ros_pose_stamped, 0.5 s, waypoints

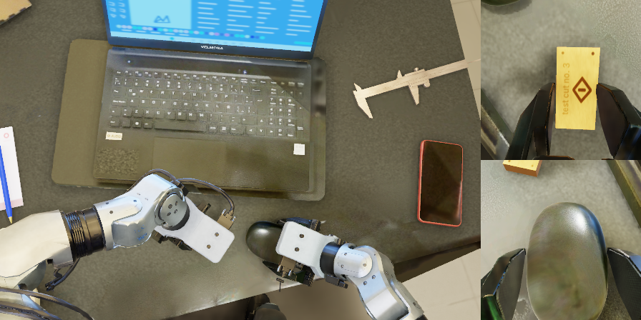R 215 -112 22, 25 66 -71, 94 -35 0, 63. L 224 18 18, -21 -31 -93, -84 55 0, 32. Camera 150 3 857, 24 -6 -97, 2 -100 7
right_pose: {position: {x: 0.2150, y: -0.1122, z: 0.0221}, orientation: {x: -0.762, y: -0.526, z: -0.311, w: 0.216}}
right_gripper: {position: 0.0627}
left_pose: {position: {x: 0.2242, y: 0.0182, z: 0.0183}, orientation: {x: 0.466, y: -0.865, z: 0.087, w: 0.166}}
left_gripper: {position: 0.0320}

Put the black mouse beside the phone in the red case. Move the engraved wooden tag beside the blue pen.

right_pose: {position: {x: 0.2328, y: -0.1321, z: 0.0739}, orientation: {x: -0.782, y: -0.493, z: -0.322, w: 0.202}}
right_gripper: {position: 0.0218}
left_pose: {position: {x: 0.2201, y: 0.0623, z: 0.0523}, orientation: {x: 0.507, y: -0.841, z: 0.096, w: 0.163}}
left_gripper: {position: 0.0000}
